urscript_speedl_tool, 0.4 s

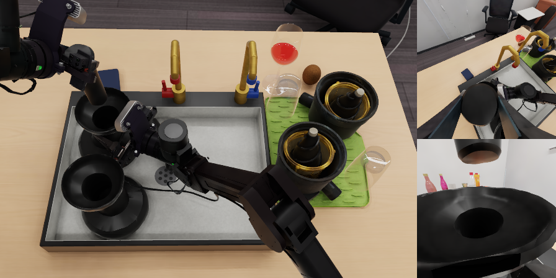R -210 750 465, -91 4 42, 42 1 91, 68. L -214 520 465, 37 66 65, 87 1 -50, 55. Camera 853, 3 87 50, 100 -3 0

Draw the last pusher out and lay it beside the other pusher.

speedl(in_tool([0.000, 0.000, 0.000, 0.00, 0.00, 0.00]), a=5) # right
rq_move(1) # right
speedl(in_tool([0.027, 0.024, -0.025, 0.04, -0.08, 0.24]), a=5) # left
rq_move(214) # left
